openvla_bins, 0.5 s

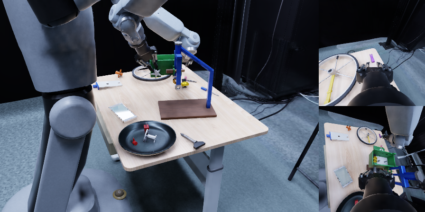R -16 -148 1156, 36 52 78, 90 -41 -14, 14. L 134 -229 1587, -3 26 96, 100 -4 4, 35. Camera 628, -1 -87 -49

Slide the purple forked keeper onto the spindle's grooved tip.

128 127 129 128 128 128 0 127 133 148 127 129 131 88
